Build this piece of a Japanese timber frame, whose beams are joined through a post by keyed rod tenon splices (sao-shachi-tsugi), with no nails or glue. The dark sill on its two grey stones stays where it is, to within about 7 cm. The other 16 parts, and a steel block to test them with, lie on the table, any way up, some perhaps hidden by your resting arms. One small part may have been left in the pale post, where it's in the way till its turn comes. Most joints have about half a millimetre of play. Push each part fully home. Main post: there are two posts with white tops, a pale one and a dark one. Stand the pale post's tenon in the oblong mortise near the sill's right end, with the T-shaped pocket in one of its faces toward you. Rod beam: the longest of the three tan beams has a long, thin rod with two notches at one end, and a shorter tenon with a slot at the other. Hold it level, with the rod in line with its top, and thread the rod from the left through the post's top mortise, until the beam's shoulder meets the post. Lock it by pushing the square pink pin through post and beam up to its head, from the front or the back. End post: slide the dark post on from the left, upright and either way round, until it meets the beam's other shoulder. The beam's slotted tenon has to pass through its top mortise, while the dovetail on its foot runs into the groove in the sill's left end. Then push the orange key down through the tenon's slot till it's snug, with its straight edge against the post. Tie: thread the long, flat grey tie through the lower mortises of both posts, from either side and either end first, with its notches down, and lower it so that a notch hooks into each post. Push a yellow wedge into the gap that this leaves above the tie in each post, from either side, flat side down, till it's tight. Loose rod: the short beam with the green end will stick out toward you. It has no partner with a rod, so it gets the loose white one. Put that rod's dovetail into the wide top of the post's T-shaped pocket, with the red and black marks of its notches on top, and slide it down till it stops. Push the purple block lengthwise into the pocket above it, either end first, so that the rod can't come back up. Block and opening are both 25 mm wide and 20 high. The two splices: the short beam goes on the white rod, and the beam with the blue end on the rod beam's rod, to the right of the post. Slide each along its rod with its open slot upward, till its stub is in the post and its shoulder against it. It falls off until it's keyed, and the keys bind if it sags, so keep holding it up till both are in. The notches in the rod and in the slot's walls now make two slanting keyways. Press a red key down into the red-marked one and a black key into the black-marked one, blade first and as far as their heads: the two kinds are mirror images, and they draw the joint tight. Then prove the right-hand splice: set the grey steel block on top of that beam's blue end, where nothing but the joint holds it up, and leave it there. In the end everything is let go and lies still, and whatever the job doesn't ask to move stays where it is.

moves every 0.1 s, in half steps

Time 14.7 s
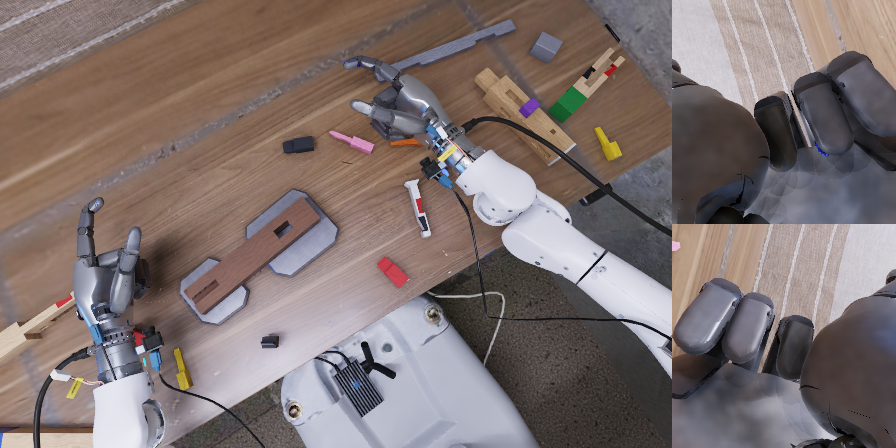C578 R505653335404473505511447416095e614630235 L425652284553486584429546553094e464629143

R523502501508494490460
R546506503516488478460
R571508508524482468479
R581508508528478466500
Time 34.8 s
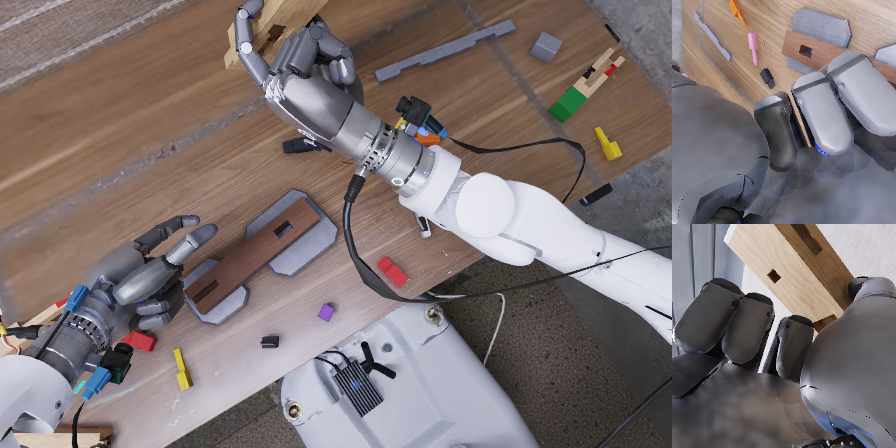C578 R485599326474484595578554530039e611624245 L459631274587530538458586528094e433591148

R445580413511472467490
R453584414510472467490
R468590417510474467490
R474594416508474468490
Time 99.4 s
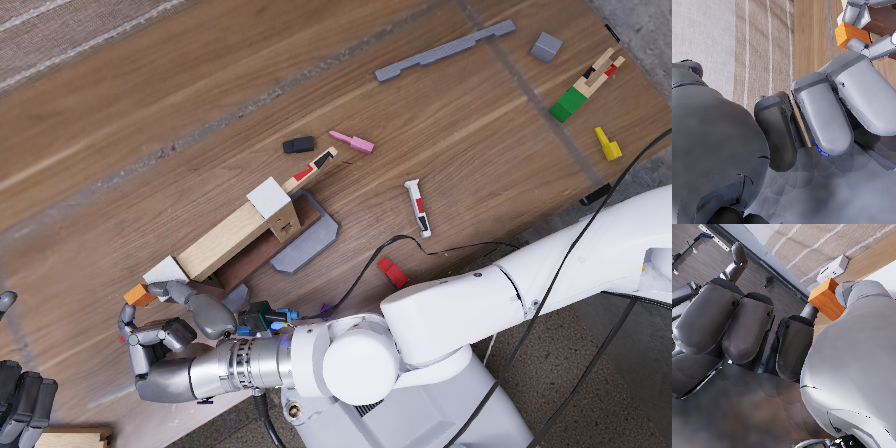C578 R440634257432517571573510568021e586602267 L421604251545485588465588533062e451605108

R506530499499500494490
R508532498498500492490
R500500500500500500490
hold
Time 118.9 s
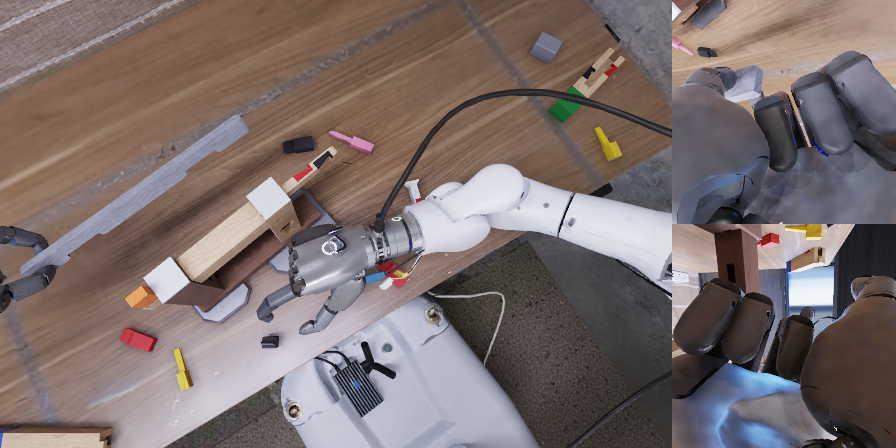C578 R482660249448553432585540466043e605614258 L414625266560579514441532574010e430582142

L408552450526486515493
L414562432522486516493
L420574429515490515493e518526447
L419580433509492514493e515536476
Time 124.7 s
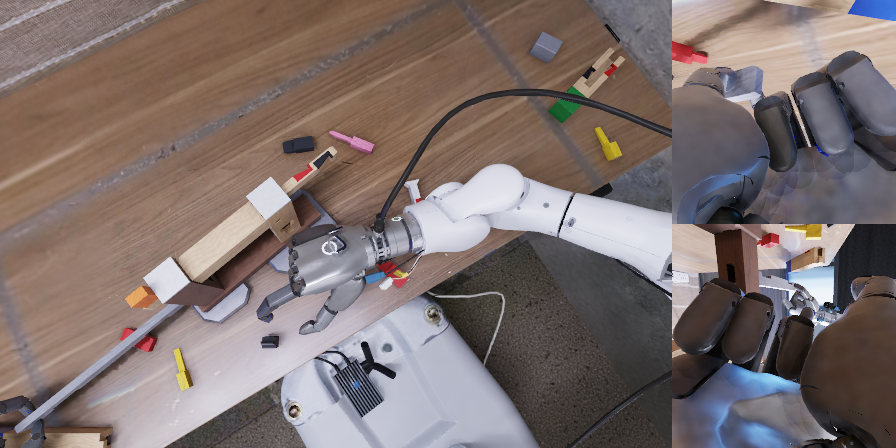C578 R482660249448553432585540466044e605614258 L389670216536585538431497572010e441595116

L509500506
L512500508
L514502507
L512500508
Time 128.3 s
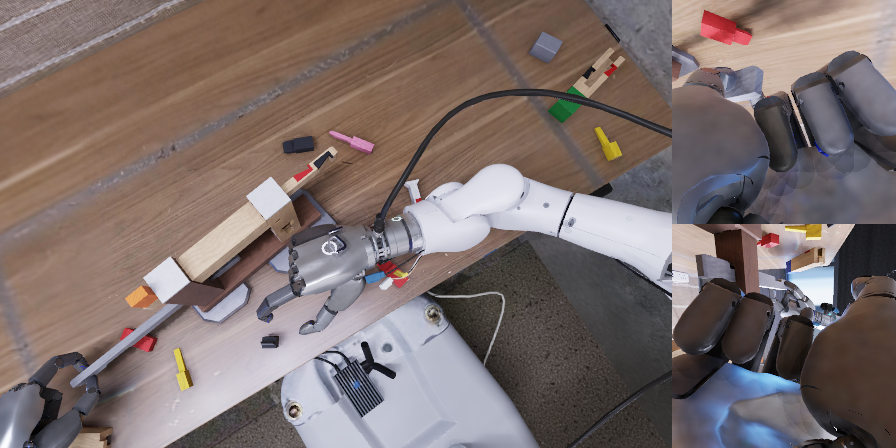C578 R482660249448553432585540466044e605614258 L407670231536585538431497572010e447600110

L514502507
L514502509
L514502509
L514502509
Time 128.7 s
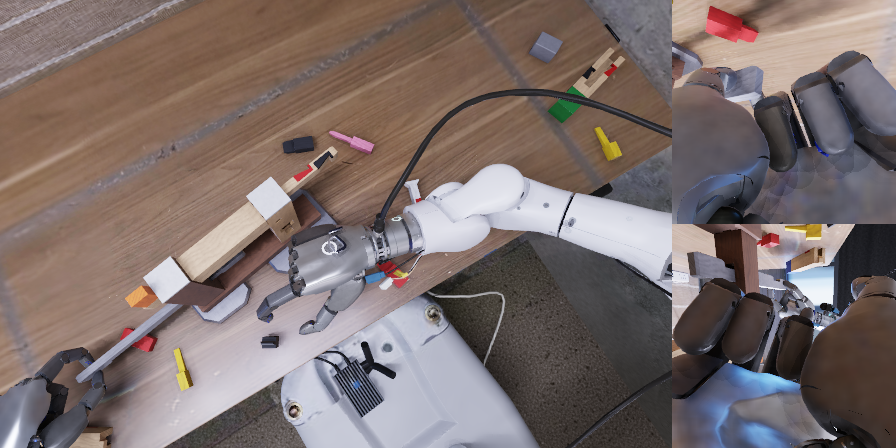C578 R482660249448553432585540466044e605614258 L409670233536585538431497572010e447601110

L516504509
L514504507
L514502507
L516502509
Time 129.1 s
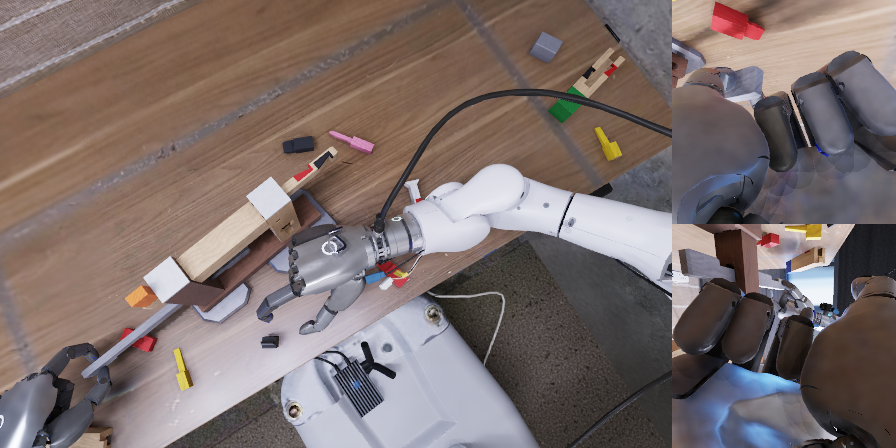C578 R482660249448553432585540466044e605614258 L411670234536585538431497572010e447601110

L516502509
L516504509
L516504509
L514502509
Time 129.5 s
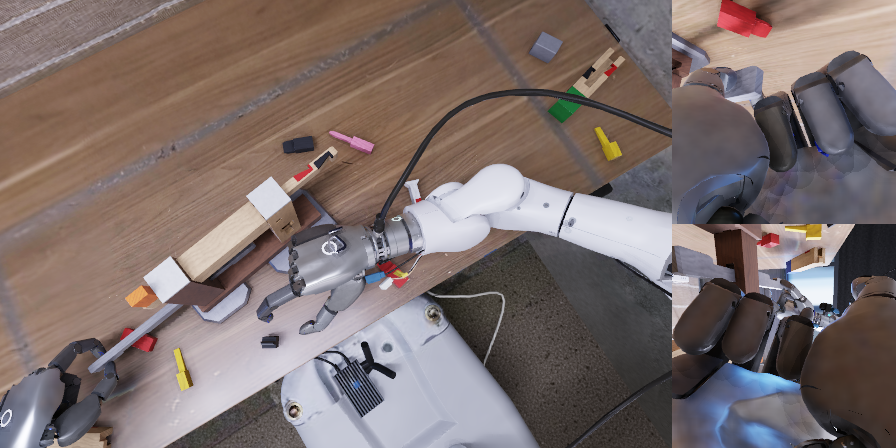C578 R482660249448553432585540466044e605614258 L413670236536585538431497572010e448602110

L514502509
L516502509
L516502509
L516502509
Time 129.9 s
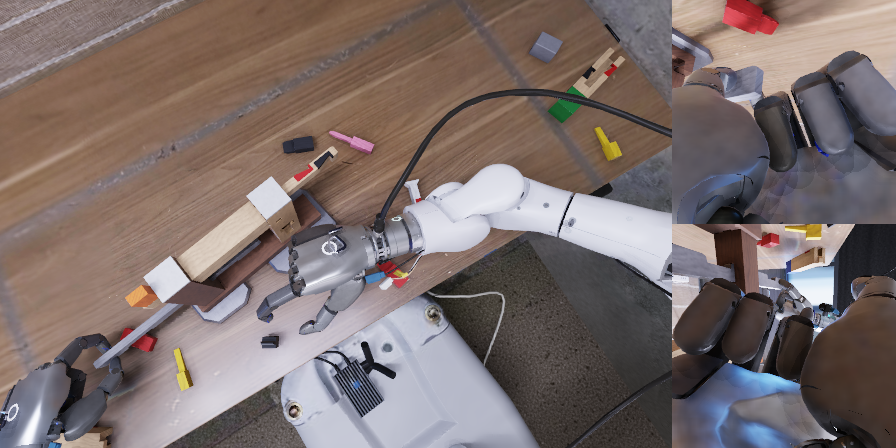C578 R482660249448553432585540466044e605614258 L415670238536585538431497572010e448602110

L517502511
L516502509
L511502506
L511502506
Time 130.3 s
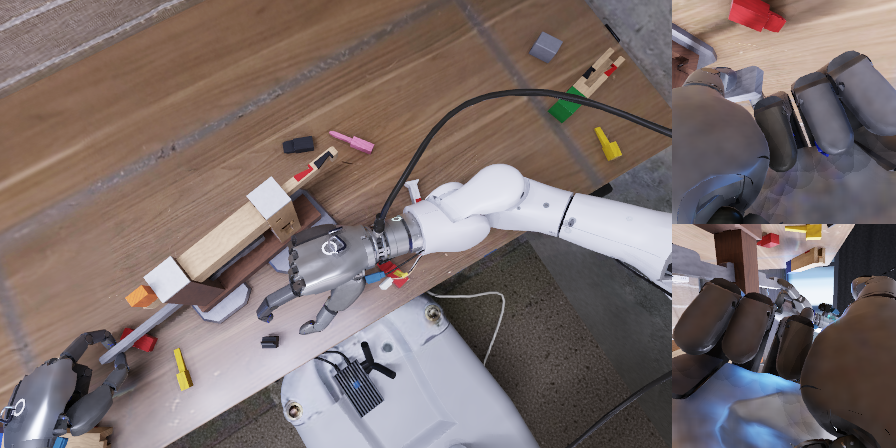C578 R482660249448553432585540466044e605614258 L417670239536585538431497572010e448603110

L509502504
L506502501
L504502501
L504502501
L504502499
L504502499
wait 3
L507502503
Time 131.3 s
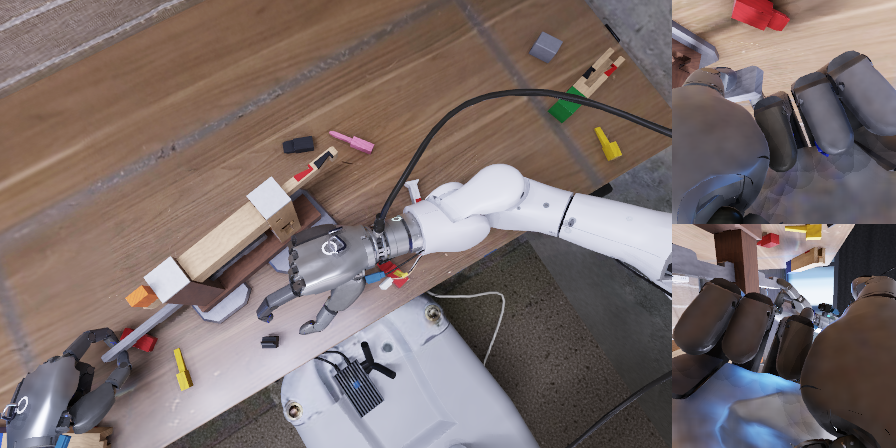C578 R482660249448553432585540466044e605614258 L418670240536585538431497572010e448603110

L509502506500498498493
L510500508
L508500507
L505500505
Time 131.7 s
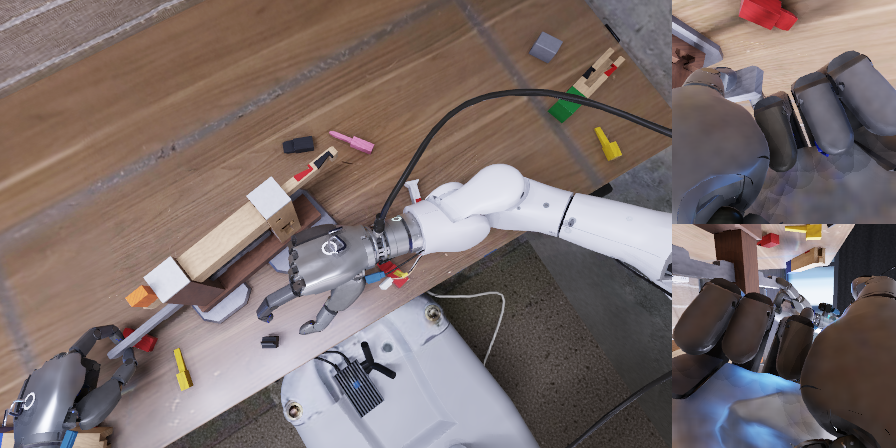C578 R482660249448553432585540466044e605614258 L420670241537585538430498572010e448604110

L505500503
L503498505
L503498505
L503498505
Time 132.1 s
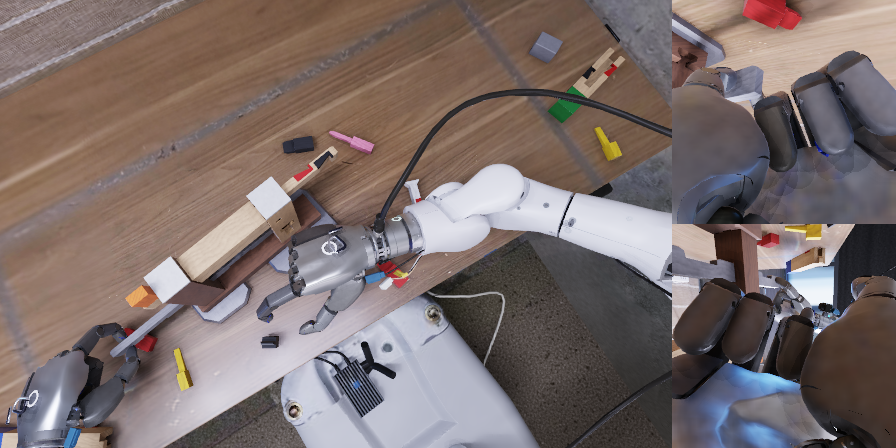C578 R482660249448553432585540466044e605614258 L420670241537585538430498572010e449604110

L503498505
L505498505
L508498507
L508500511
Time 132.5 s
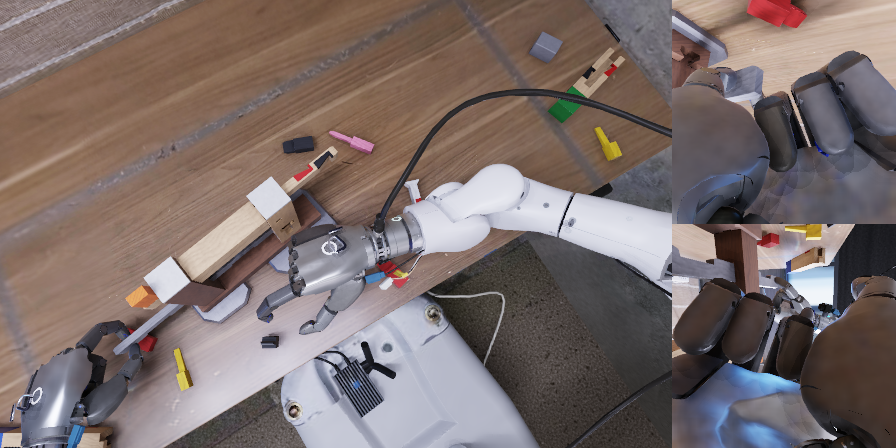C578 R482660249448553432585540466044e605614258 L422670242537585538430498572010e449604111

L508500511
L510498510
L510498510
L508498511
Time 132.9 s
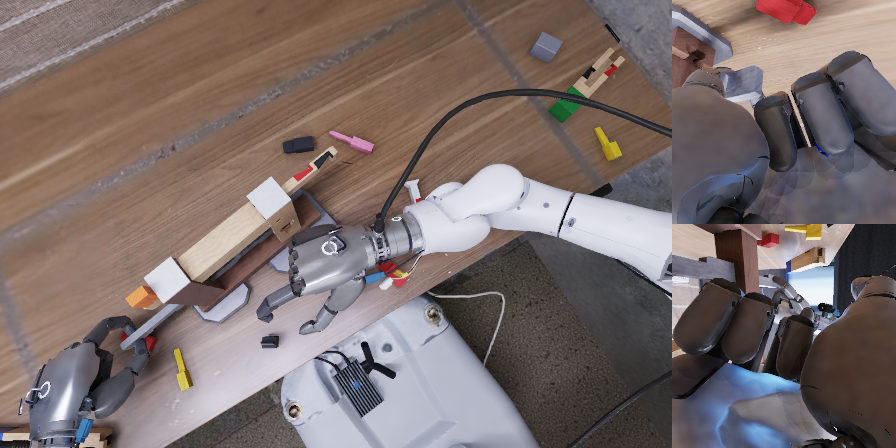C578 R482660249448553432585540466044e605614258 L424670244537585538430498572010e449605111

L508498511
L510498510
L510498510
L508498511
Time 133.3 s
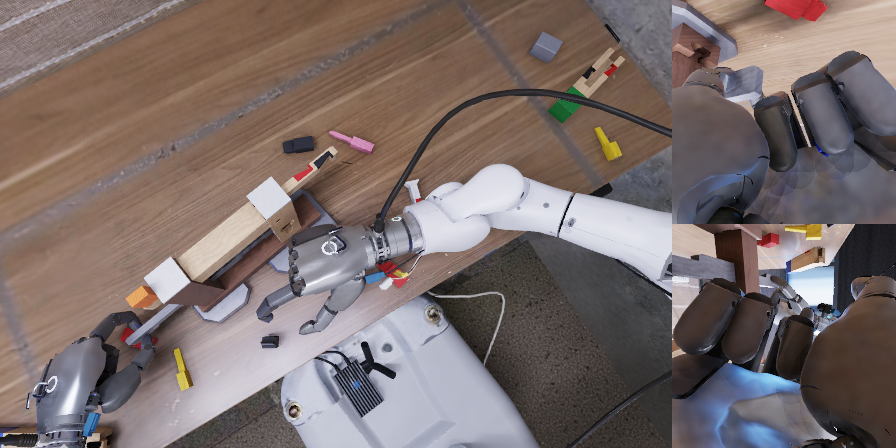C578 R482660249448553432585540466044e605614258 L426670246537585538430498572010e449606112

L508498511
L508498511
L510498510
L510498510
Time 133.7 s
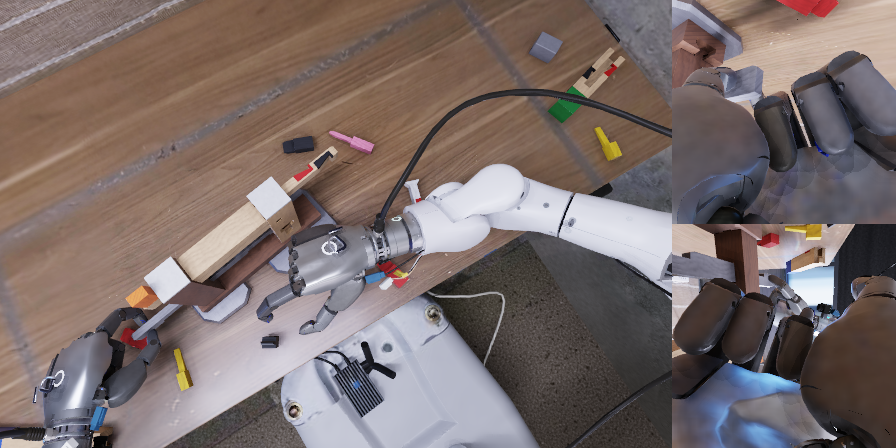C578 R482660249448553432585540466044e605614258 L428670247537585538430498572010e450607112

L510498510
L510498510
L510498510
L508498511
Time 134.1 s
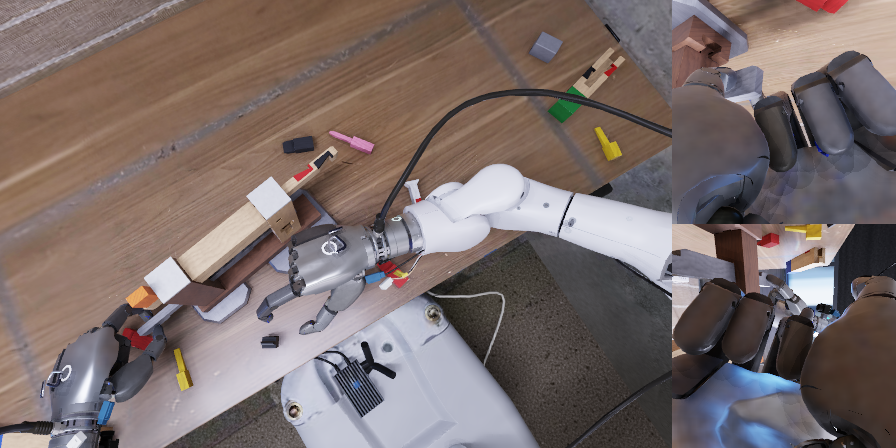C578 R482660249448553432585540466044e605614258 L430670249537585538430498572010e450608113

L510498510
L511498512
L510498510
L510498510
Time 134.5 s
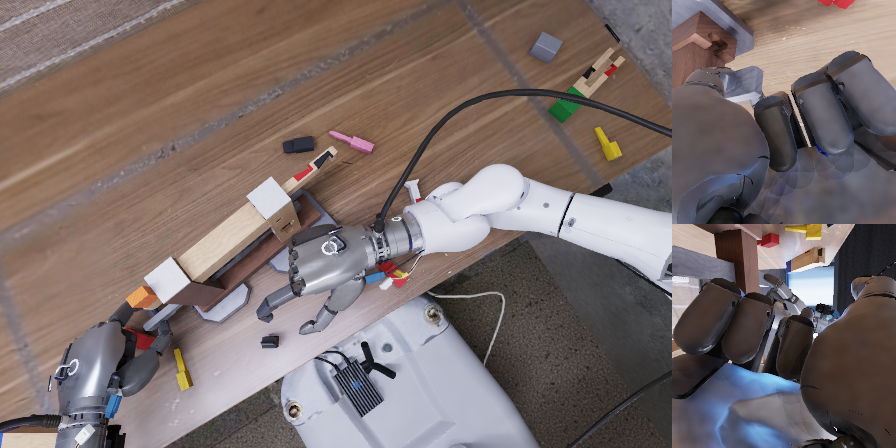C578 R482660249448553432585540466044e605614258 L432670251537585538430498572010e450609114

L510498510
L510498510
L510500510
L510500510
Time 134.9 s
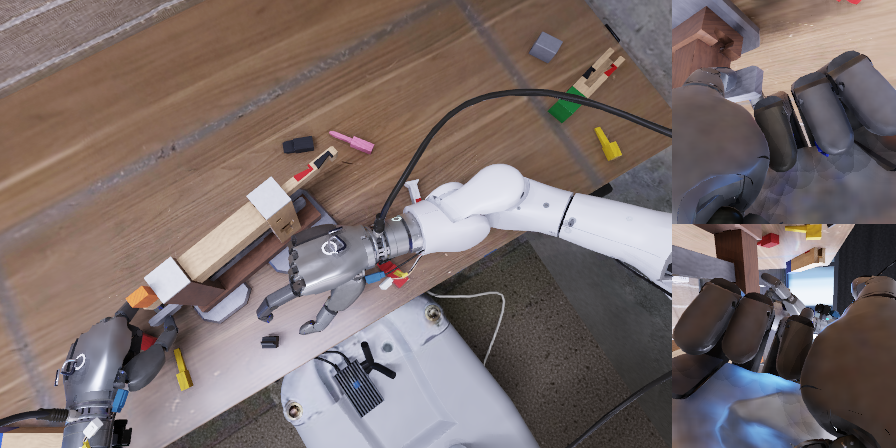C578 R482660249448553432585540466044e605614258 L434670252537585538430498572010e451610114

L506498507
L501498504
hold
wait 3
L498500500500500500526
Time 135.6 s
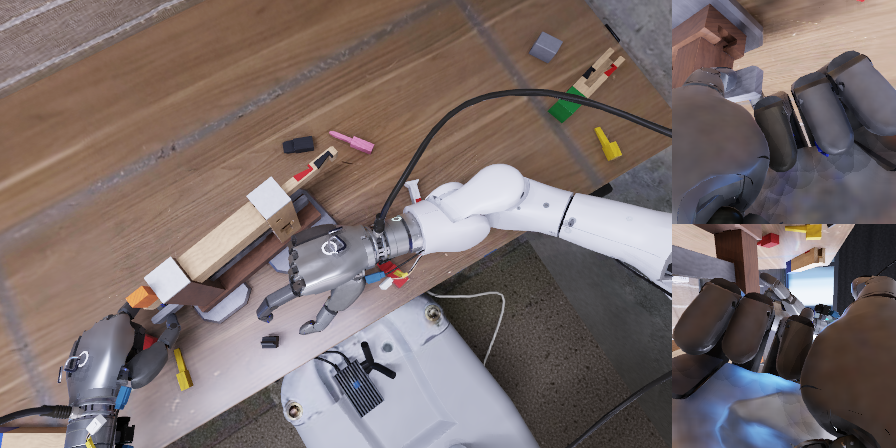C578 R482660249448553432585540466044e605614258 L435670253537585538430498572011e451610115

L498500500500500500526
L498500500500500500518
hold
hold
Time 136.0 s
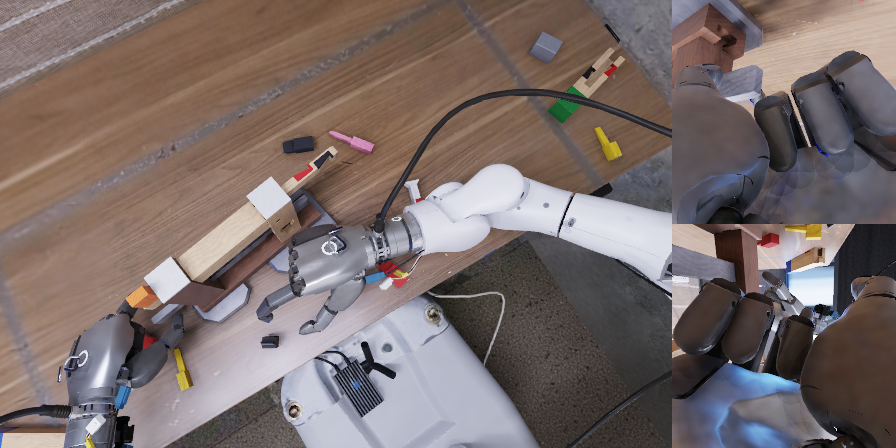C578 R482660249448553432585540466044e605614258 L435670253537585538430498572030e451610115

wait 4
L497476496503500495500
L494454493505500493500
L483446485511500483474
L478448482517500472474
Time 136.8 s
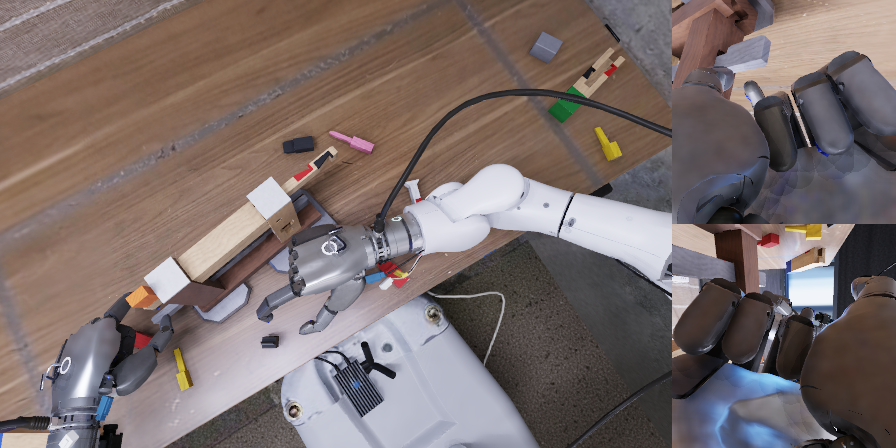C578 R482660249448553432585540466044e605614258 L434661252546578543431501573007e450609113

L466462474520498461493
L464464473525498452506
L461472471526498450500
L460474476526496450500
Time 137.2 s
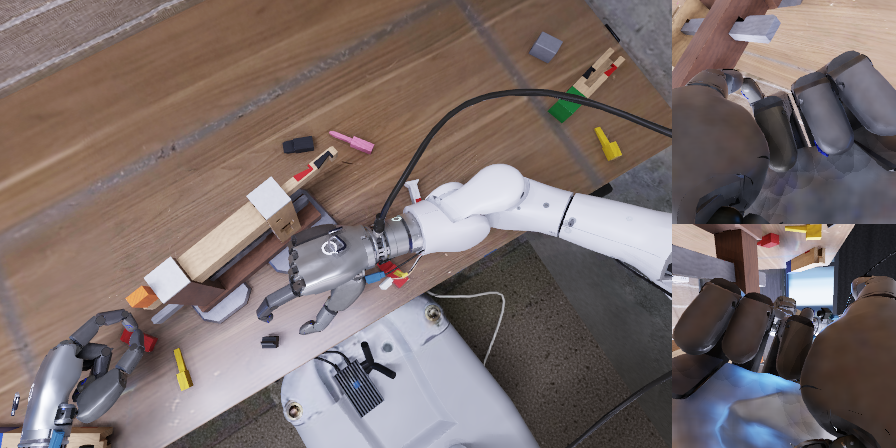C578 R482660249448553432585540466044e605614258 L429653247569549554434512574000e453613116

L471524488522496459500
L485576497519498465500
L502588510511498475500
L508570521507498484500
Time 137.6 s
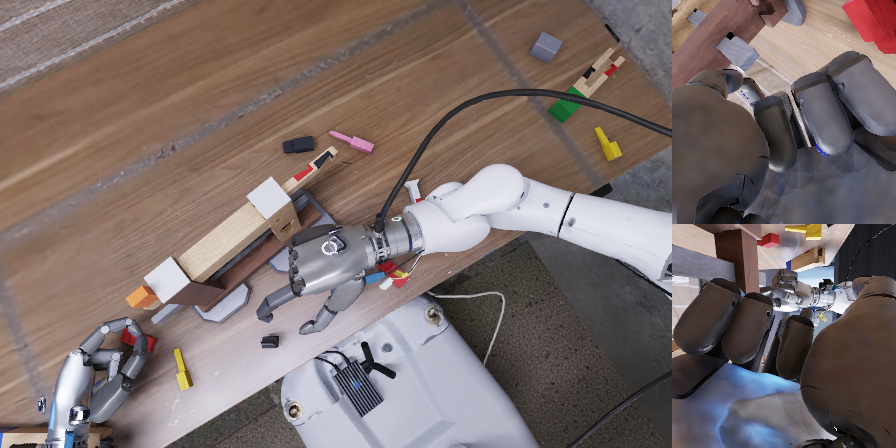C578 R482660249448553432585540466044e605614258 L428665246576527558436517575000e458623130

L506538519505498493500
L501528514503498495500
L499512506
L497504505
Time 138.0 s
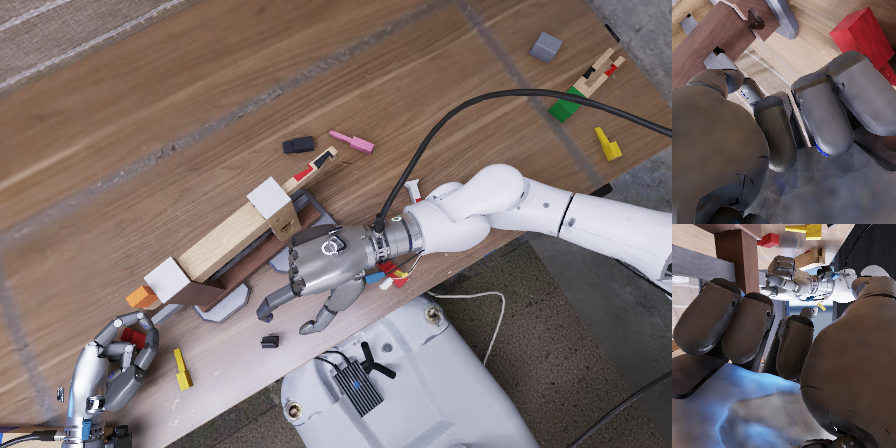C578 R482660249448553432585540466044e605614258 L429671247577524559437518575000e459626140

L496498503
hold
hold
L505500503
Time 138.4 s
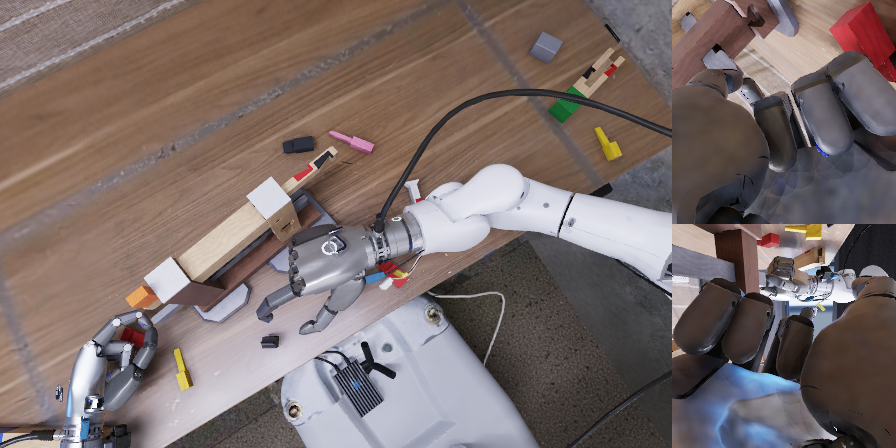C578 R482660249448553432585540466044e605614258 L428670248577524559436517575000e459625140

L507500505
L509502504
L509504504
L507504505
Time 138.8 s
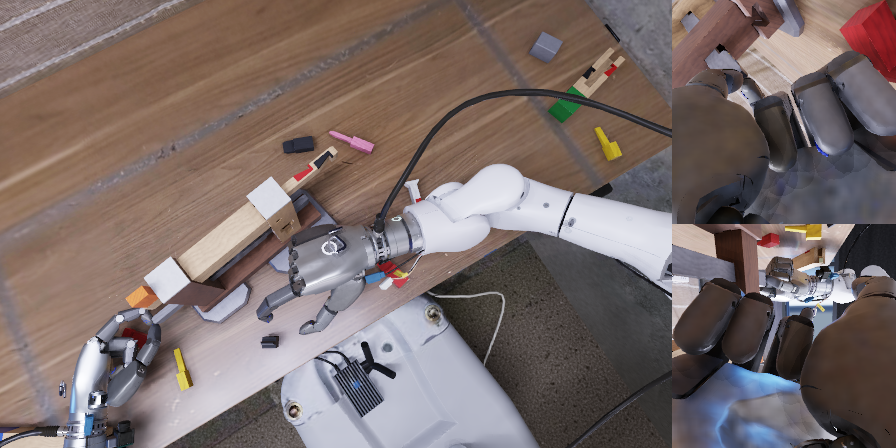C578 R482660249448553432585540466044e605614258 L430670249577524560436517575000e460626139

L507504503
L505504503
L506504501
L504504501
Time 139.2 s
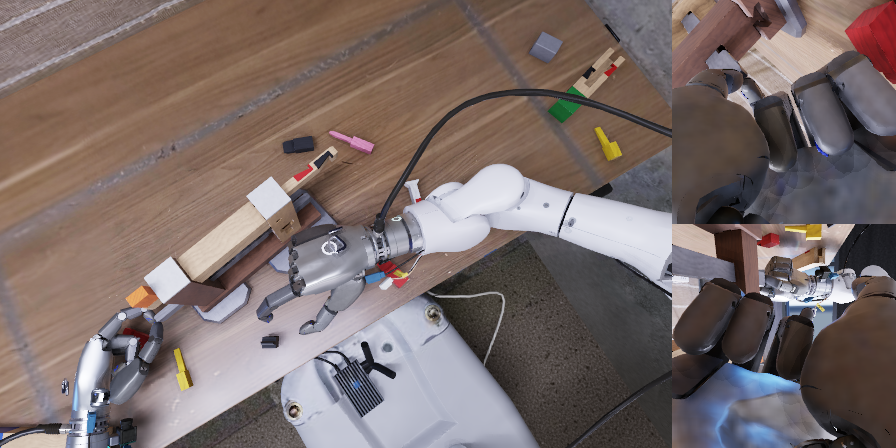C578 R482660249448553432585540466044e605614258 L430670250577524560436517575000e460626139

L504504501
L504504501
L504504501
L504504501
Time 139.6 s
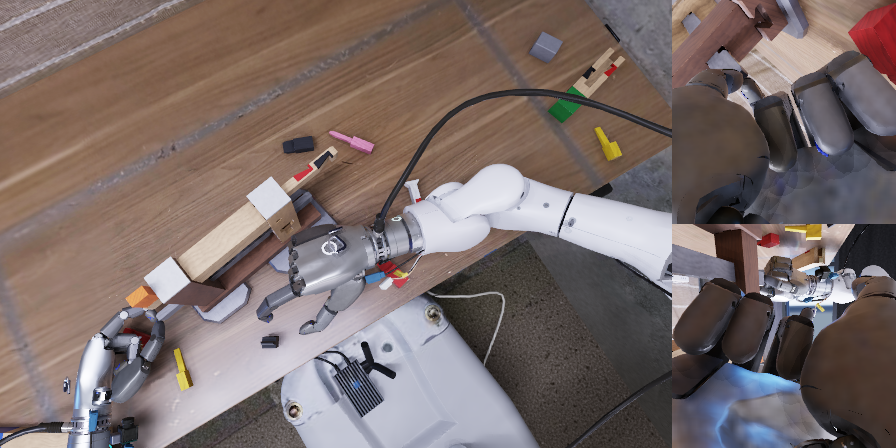C578 R482660249448553432585540466044e605614258 L431670250577524560436517575000e460626139

L504504501
L504504501
L504504501
L504504501
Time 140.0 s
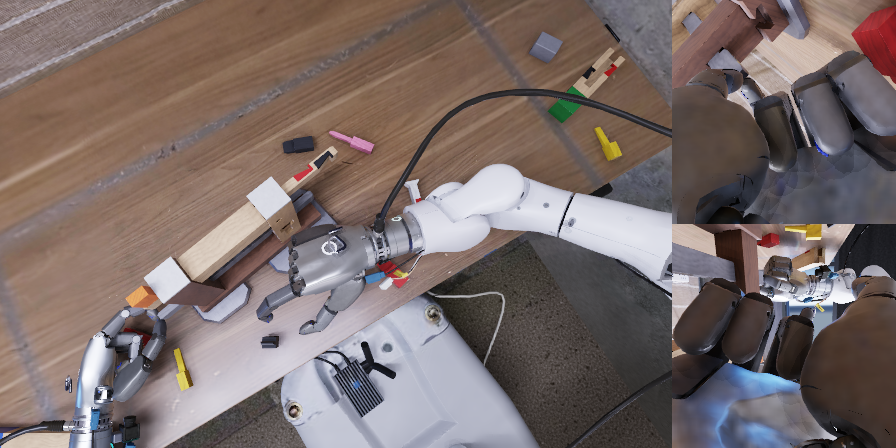C578 R482660249448553432585540466044e605614258 L432670251577524560436517575000e460626139

L504504501
L504504501
L504502501
L504504501
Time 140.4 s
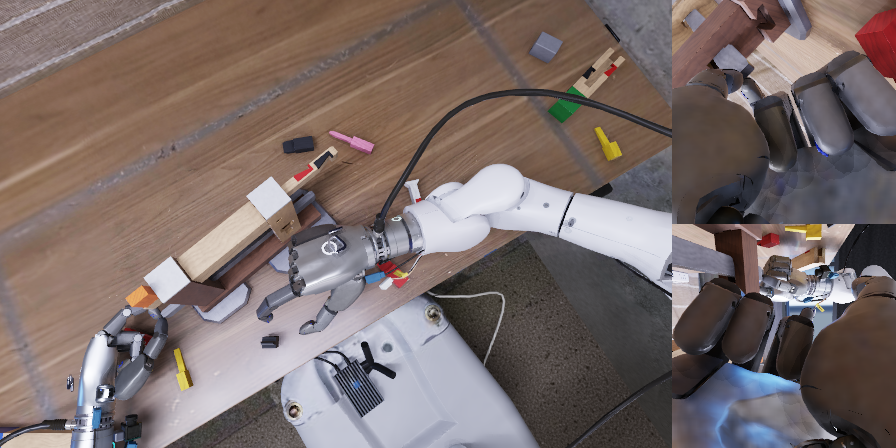C578 R482660249448553432585540466044e605614258 L432670251577524560436517575000e460626138

L506504501
L507504503498502498500
L509504502
L500500500500500500500
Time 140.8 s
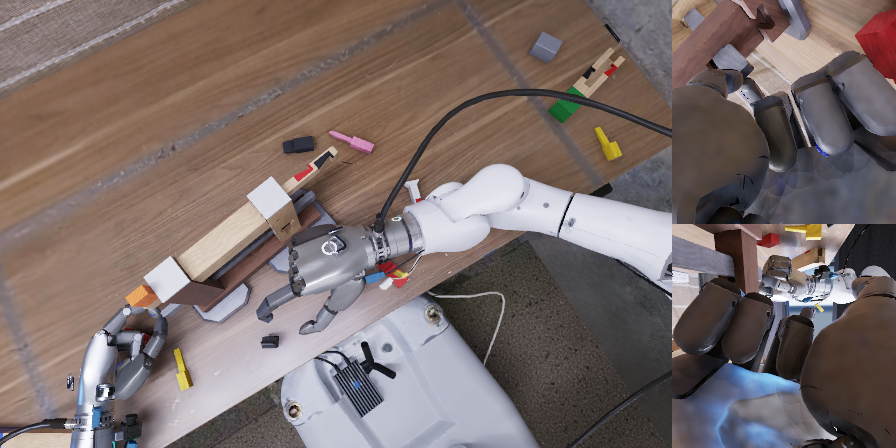C578 R482660249448553432585540466044e605614258 L432670252577523560436518575000e460626138

hold
hold
hold
hold
L488498492
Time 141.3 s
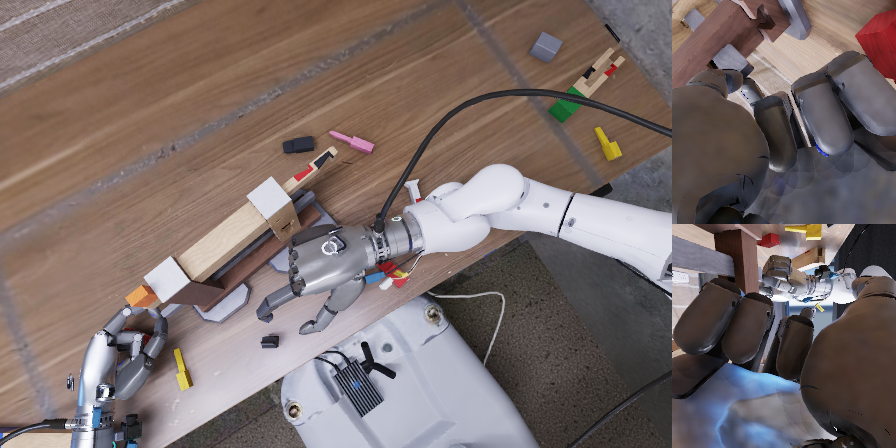C578 R482660249448553432585540466044e605614258 L432670251577523560436518575000e460626138

L476494483
L467490478
L465488479
L472490483
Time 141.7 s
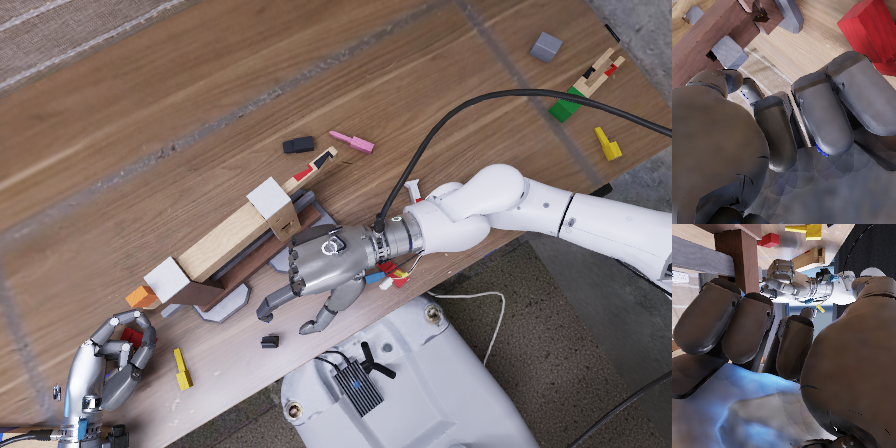C578 R482660249448553432585540466044e605614258 L428669248577523559437518575000e459625139

L477494488
L486496493
L491496498
L494496499
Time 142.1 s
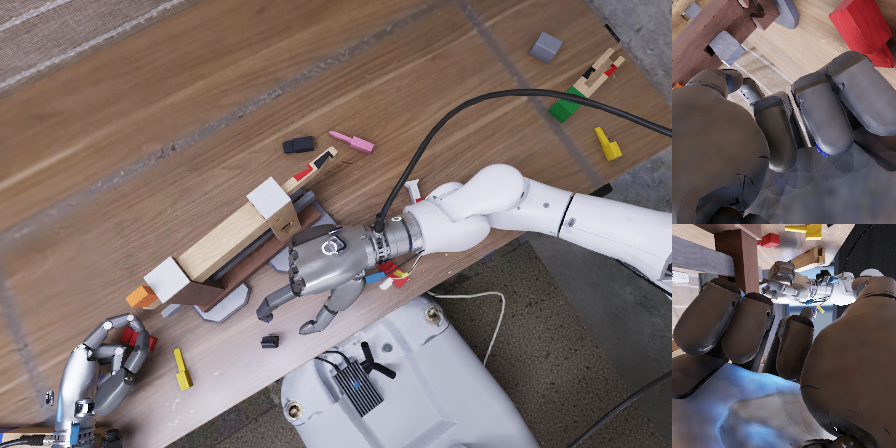C578 R482660249448553432585540466044e605614258 L426668247577524559436518575000e458625139

L494498499
L494498499
L496498499
L496498499
hold
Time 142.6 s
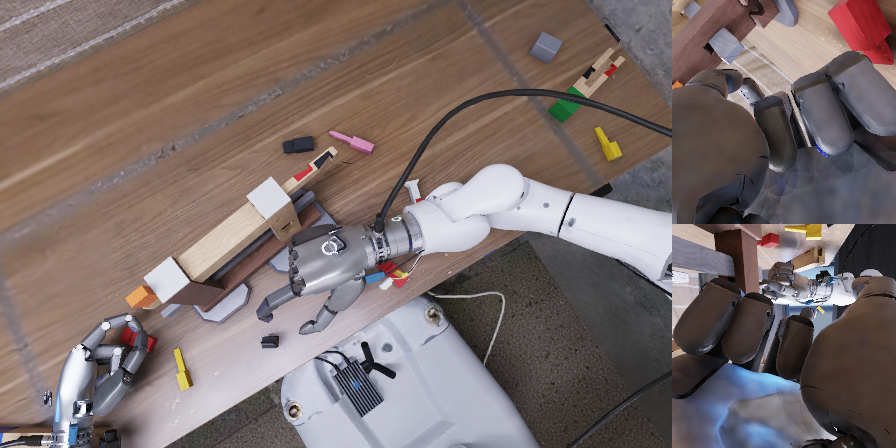C578 R482660249448553432585540466044e605614258 L425668247577523560436518575000e458625139

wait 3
R502498498e498500500
R505498493505496503500e503504495
R513498483511494504500e512510489
R518492478516492507500e523514481
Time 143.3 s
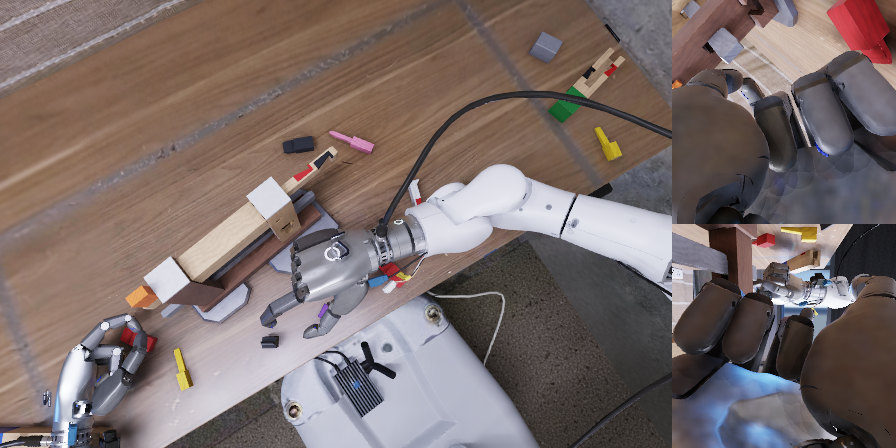C578 R484660247450556434586543471044e607615257 L425668246577524560436518575000e458625139

R526492478522492508500e532518477
R533494483528492508500e539518471
R541500491534494507500e546518466
R550508504542494506500e551516463
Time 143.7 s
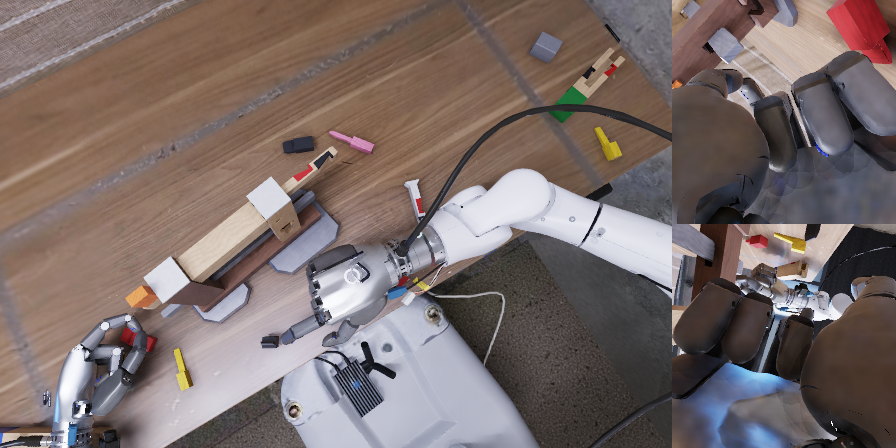C578 R491662244452568445585551488044e615618251 L425668246577524560436518575000e458625139

R559516518547496502500e555514460
R565522536553498497500e560508457
R574526552556502492500e562504454
R584528570559504490500e564500454
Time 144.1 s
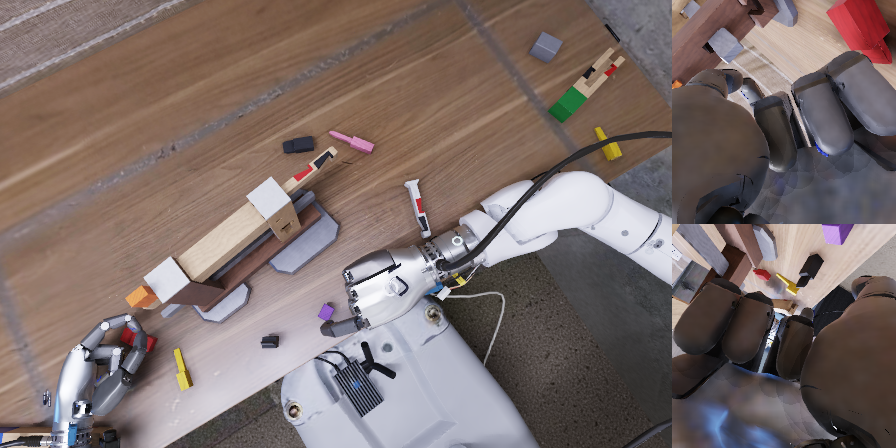C578 R506669252456586475588547508044e626619243 L425668246577524560436518575000e458625139

R593526583560504485500e564494454
R599518594561506481500e560488457
R602508599559508479500e556484458
R602498599557508478500e553482462
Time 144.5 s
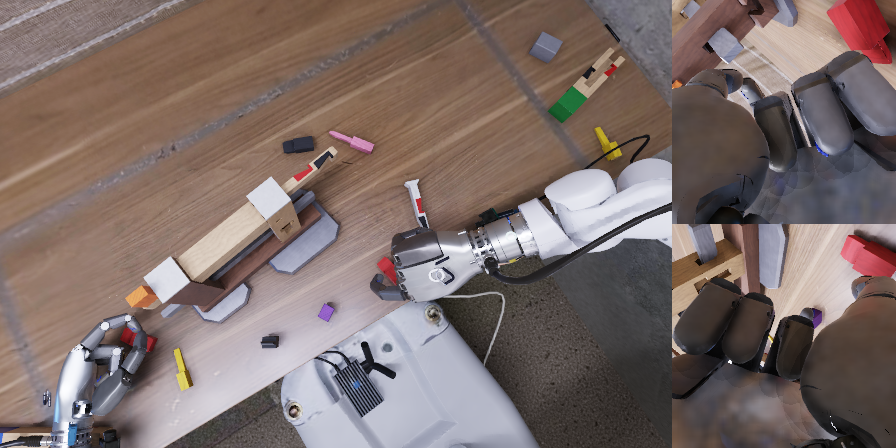C578 R526675271470594516594527521044e637617234 L425668246577524560436518575000e458625139

R597488594550508477500e546480466
R587478582545506480500e539482471
R574476568537506482500e532484477
R555478548526504486500e523486483
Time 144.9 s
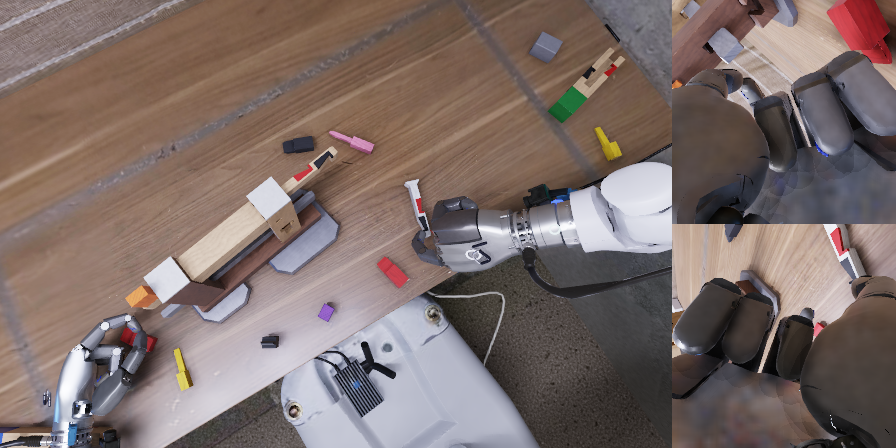C578 R542672287484589544597507522044e644614229 L425668246577524560436518575000e458625139

R535484529515502493500e514492489
R515492511506500499500e507496494
R502498502
R500500500
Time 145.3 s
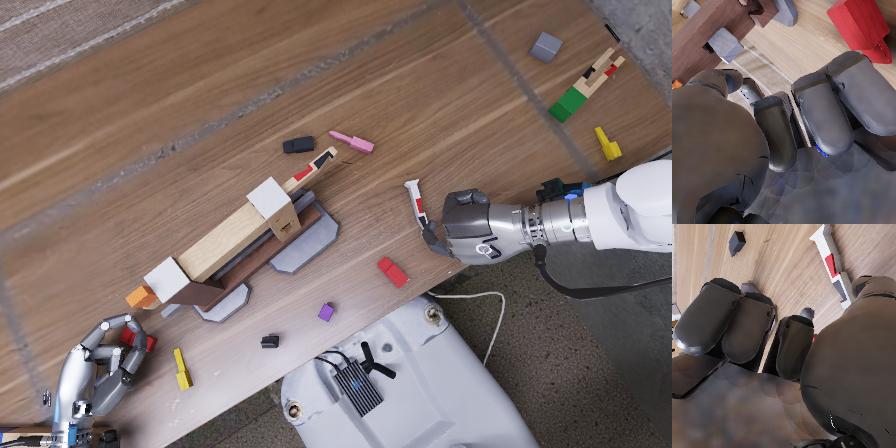C578 R545670289486587548598504521044e646613228 L425668246577524560436518575000e458625139

hold
hold
R500526500
R500554500500502500500
R502560491
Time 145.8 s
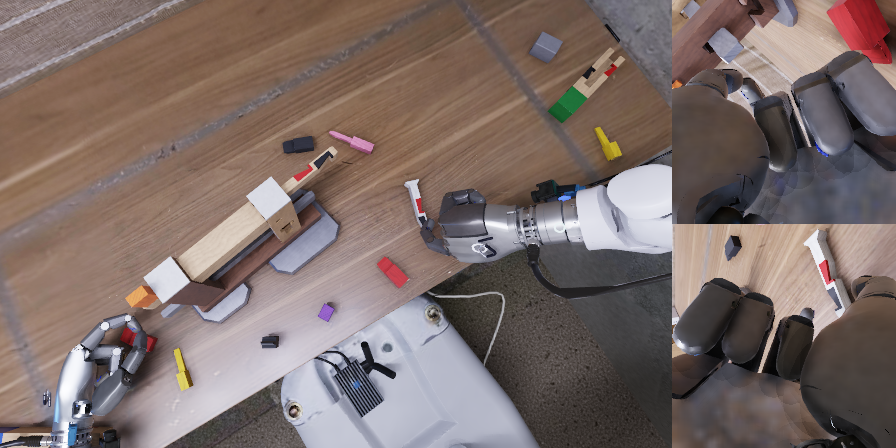C578 R546676290486586549598504521044e646614227 L425668246577524560436518575000e458625139

R499546488
R498522492
R501510494
R499504496
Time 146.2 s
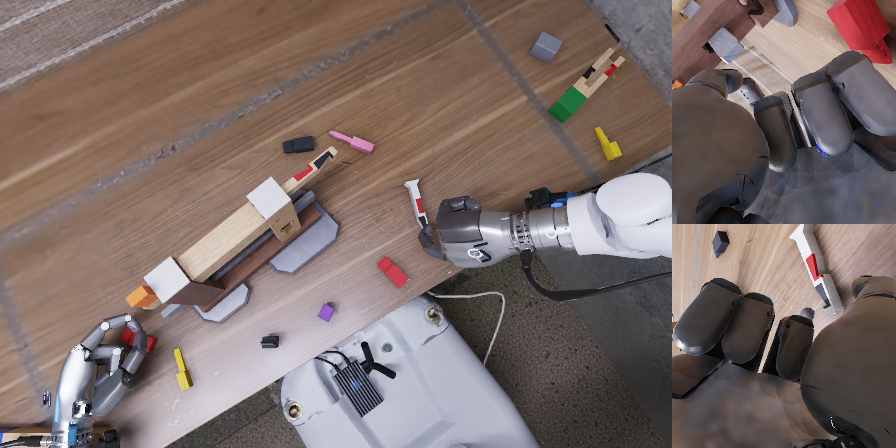C578 R546680289486587548598504521044e646614227 L425668246577524560436518575000e458625139

hold
hold
R477520507
R454538516
R454536514500500500500
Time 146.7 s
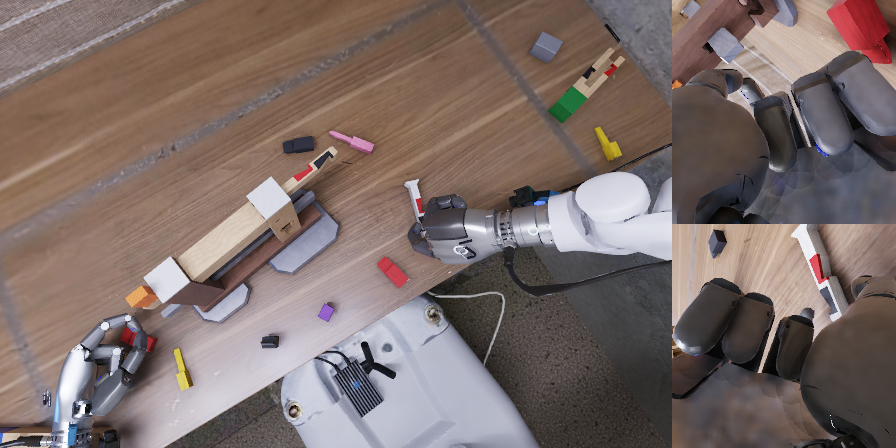C578 R541684291487587548598504521044e642617229 L425668246577524560436518575000e458625139

R472536514500498500485
R486540521500498500485
R495532515500500500488
R497518507500500500494
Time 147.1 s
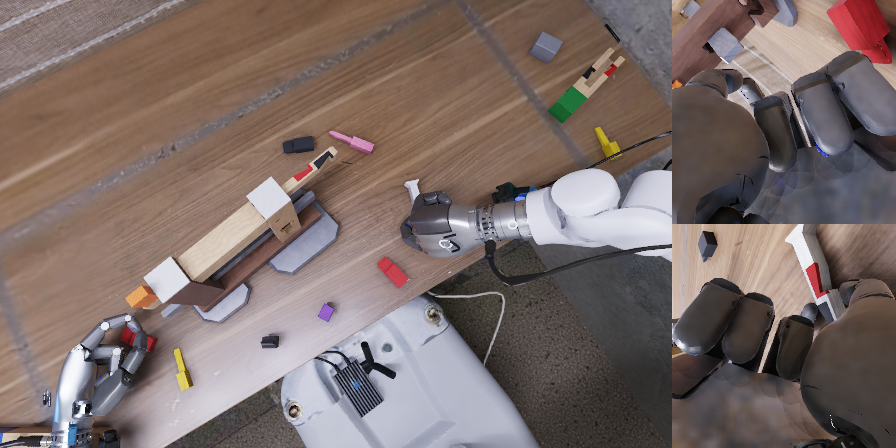C578 R538690295486586549598504521025e639618232 L425668246577524560436518575000e458625139

R498508500500500500488
R500506500500500500491
R498506500500500500489
R500508498500500500493
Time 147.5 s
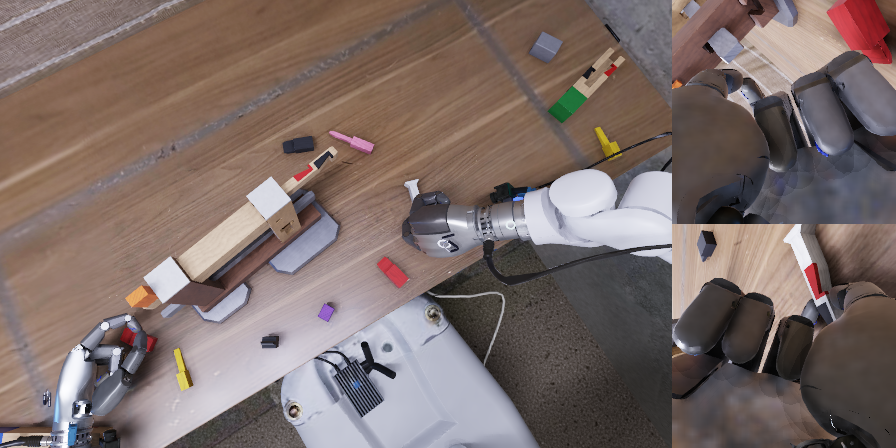C578 R538691295486586549598504521011e638618232 L425668246577524560436518575000e458625139

R500508498498500500492
R502506498498500498492
R502506498500500498492
R504506497
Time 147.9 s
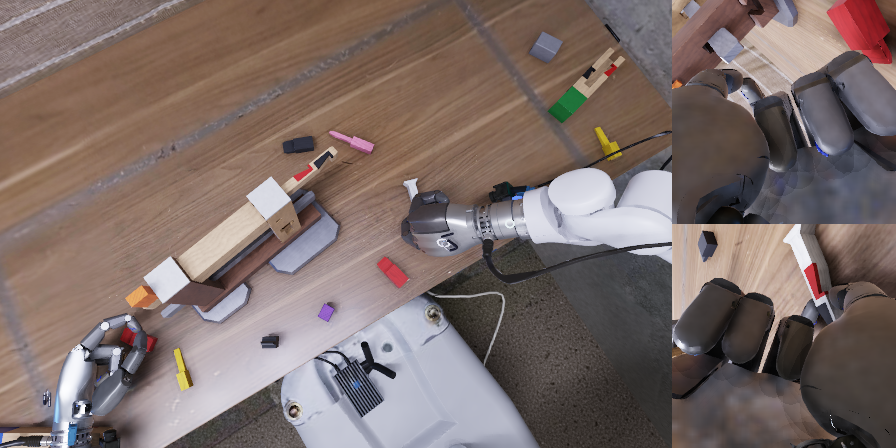C578 R537691295486586549598504521010e638618232 L425668246577524560436518575000e458625139

R504506497
R504484497
R503460495
R500442500
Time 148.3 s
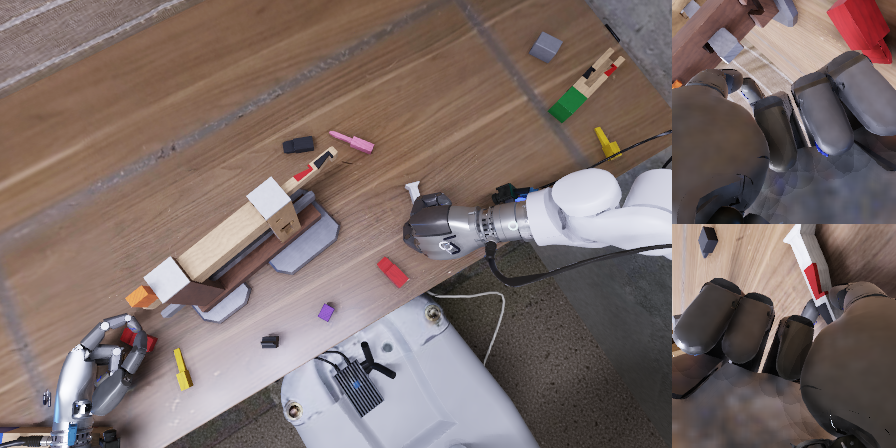C578 R538687293486587547598504521010e639618232 L425668246577524560436518575000e458625139

R498434509
R500458510
R500480510
R501494506
